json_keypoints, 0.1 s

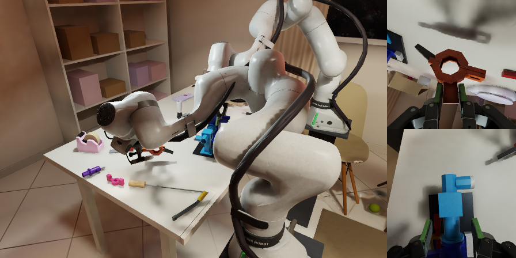R 375 92 148, -9 39 -92, 97 22 0, 57. L 527 307 113, 20 -70 -68, 77 54 -33, 23. Camera -104 936 642, 49 -73 -48, -83 -55 -1
{"right": {"points": [385.2, 45.0, 258.0, 337.2, 83.1, 147.9, 412.0, 100.3, 148.0]}, "left": {"points": [502.3, 391.7, 194.4, 543.4, 319.0, 105.5, 510.1, 295.8, 119.5]}}

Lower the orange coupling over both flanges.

{"right": {"points": [385.3, 45.1, 257.9, 337.4, 83.3, 147.9, 411.9, 100.5, 148.0]}, "left": {"points": [507.1, 392.9, 179.0, 540.9, 313.4, 95.1, 525.3, 302.5, 101.6]}}
